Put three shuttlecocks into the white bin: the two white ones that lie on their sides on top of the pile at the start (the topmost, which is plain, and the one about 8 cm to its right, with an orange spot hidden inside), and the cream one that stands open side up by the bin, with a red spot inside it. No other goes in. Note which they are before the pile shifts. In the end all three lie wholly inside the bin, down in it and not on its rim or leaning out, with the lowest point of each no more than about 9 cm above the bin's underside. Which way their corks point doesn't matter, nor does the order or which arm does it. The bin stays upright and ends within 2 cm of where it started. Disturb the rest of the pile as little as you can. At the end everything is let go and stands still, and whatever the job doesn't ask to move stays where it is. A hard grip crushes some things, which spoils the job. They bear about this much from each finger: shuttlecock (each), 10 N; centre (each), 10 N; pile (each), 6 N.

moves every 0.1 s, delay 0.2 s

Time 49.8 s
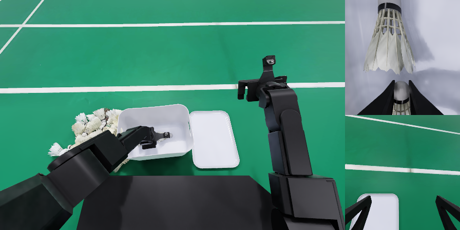C560 R573612347511554583598483499099e579609233 L469702324507597525514524404020e435598270

L501499507
L501499507
L501499507
L501498507
L502498506
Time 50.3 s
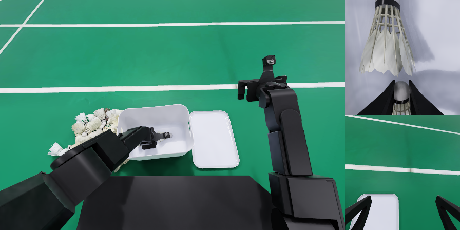C560 R573612347511554583598483499099e579609233 L469703324507597524513523404020e436598271

L501500503
hold
hold
hold
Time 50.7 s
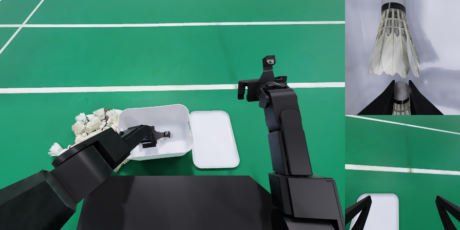C560 R573612347511554583598483499099e579609233 L470702325506597525512524404020e437597272

hold
L500501500500500500515
L500501500500500500515
L500490500500500500509
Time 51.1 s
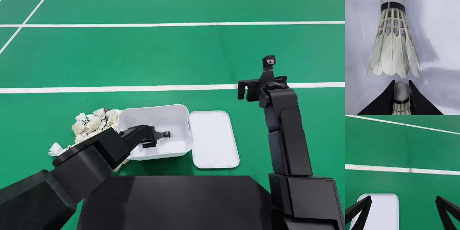C560 R573612347511554583598483499099e579609233 L469702325506597525512524404023e436597272

L500478500
L505461503502500496500
L504455497501500496500
L506447497502501496500
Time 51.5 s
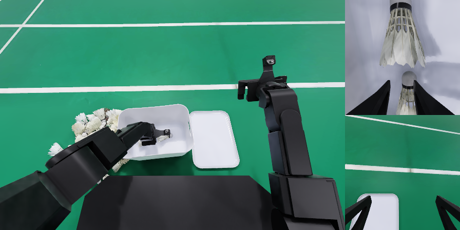C560 R573612347511554583598483499099e579609233 L468694327502597524511524403035e430597270

L508440499502501495500
L508441501502494493500
L505447501501488493500
L504462496500485492500
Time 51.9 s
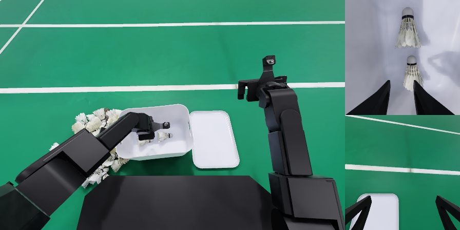C560 R573612347511554583598483499099e579609233 L469672326503597524515523404035e420597263

L502472496500483492500
L500479494498481492500
L501480495498481491500
L504480495498482491500
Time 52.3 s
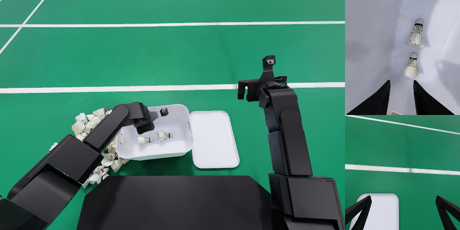C560 R573612347511554583598483499099e579609233 L467660326504597523540519410035e418600256

L502482494498482492500
L498484493498481492500
L496486493498481492500
L494487493498482492530
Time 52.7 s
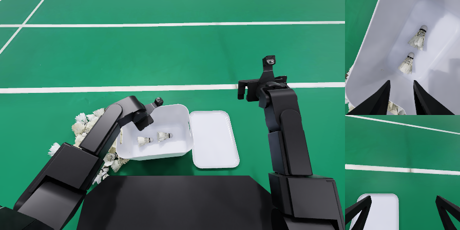C560 R573612347511554583598483499099e579609233 L466652326506598521564512424035e421604250

L493488493498482492530
L490491492498481493516
L489493491497481493500
L487495490497481493500
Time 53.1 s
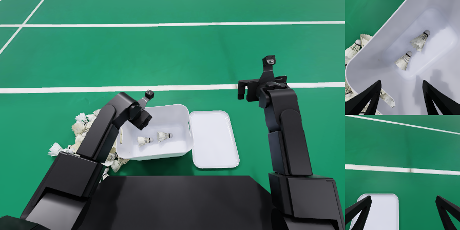C560 R573612347511554583598483499099e579609233 L463648326508598520581505442063e423606245

L484495491497481493500e496503485
L482498489497481493500e493502486
L477499490497482496500
L473501488496481495500
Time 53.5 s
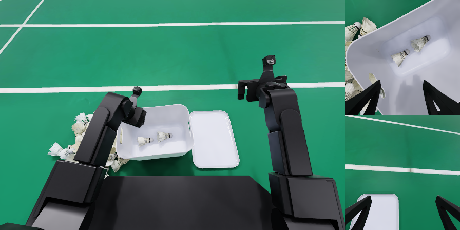C560 R573612347511554583598483499099e579609233 L459646324512598518594494467064e426608241

L475501489496481495500
L476501489496481495500e491500488
L479500490497481494500e490500489
L475500489497483496500
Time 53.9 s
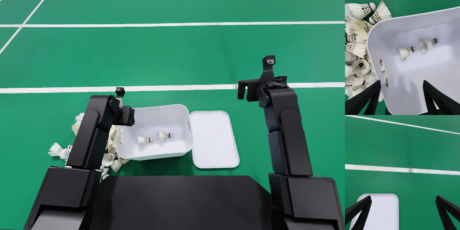C560 R573612347511554583598483499099e579609233 L449646322514598515599485499064e425608237

L473501489496481496500
L475501489496481495500
L476501490497481495500e488498491
L477502489496481495500e483496492
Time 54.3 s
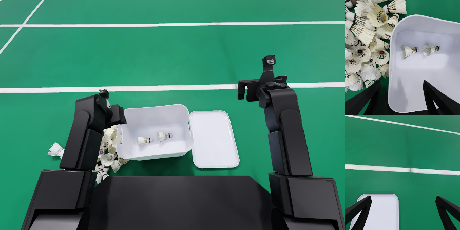C560 R573612347511554583598483499099e579609233 L440646320515598514596482523064e424608235

L472502488496482497500
L476504490496483497500
L479506490495481495500e488497495
L482509490495481495500e488497497
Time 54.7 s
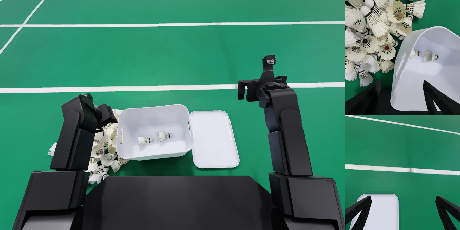C560 R573612347511554583598483499099e579609233 L432645318518597514584477549064e420607235

L477510492495482498500
L485512493494482496500
L486513494494481496500
L492514498495481495500e495498506
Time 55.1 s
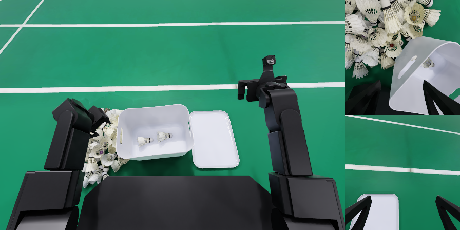C560 R573612347511554583598483499099e579609233 L426648315520597513567477571064e418606234

L494515500495481495500e493497508
L492517498494483498500
L492517499495481497500
L499520500495481495500e508502509
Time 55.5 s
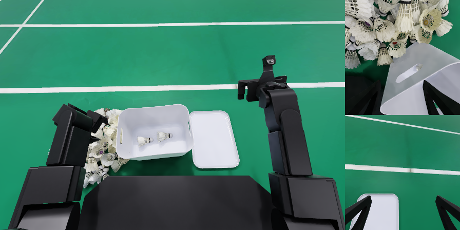C560 R573612347511554583598483499099e579609233 L424653314523597512543479588064e419606237

L503523500494481495500e510502511
L500521499494484497500
L504518500495485495500
L504516499496487495500
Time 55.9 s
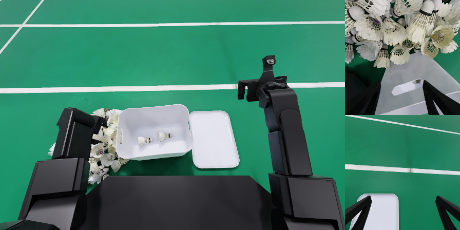C560 R573612347511554583598483499099e579609233 L422662315522597511515486598064e423607241

L501509500498492496500
L502507500498493497500
L501508500498493497500
L504509501499493496500
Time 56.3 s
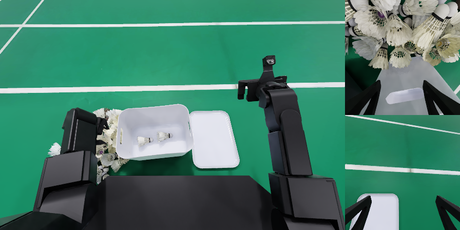C560 R573612347511554583598483499099e579609233 L422666315523597509502490599064e429608244

L502509500499492497500
L503509499498492496500
L503508500498493496500
L502505501499495498500
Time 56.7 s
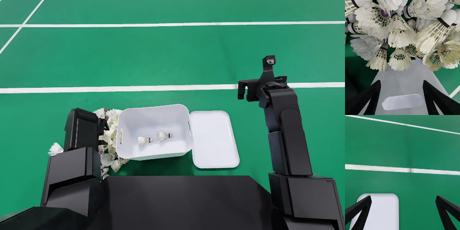C560 R573612347511554583598483499099e579609233 L423669315525596509493492599064e432608246

L502503500500497498500
L502502500
hold
hold
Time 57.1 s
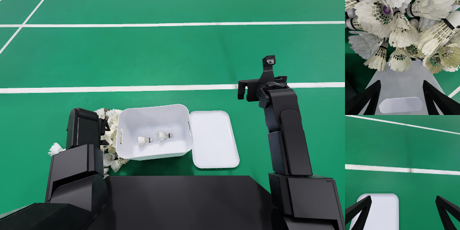C560 R573612347511554583598483499099e579609233 L424670315525596509490494599064e433608247

hold
hold
hold
hold
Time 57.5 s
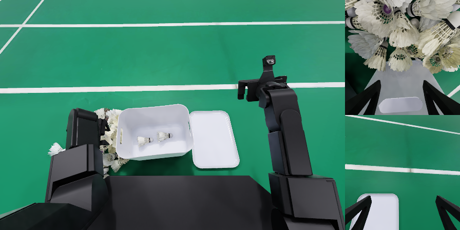C560 R573612347511554583598483499099e579609233 L424670315526596509489494599064e433608247

hold
L503511500
L507520500
L515530499499499497500
L517535499499499497500
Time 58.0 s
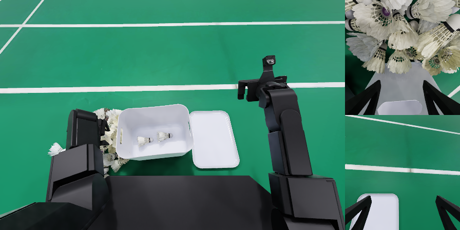C560 R573612347511554583598483499099e579609233 L424673315525596510488493599064e435608248

L512527497
L510520496
L507519499
L507517501
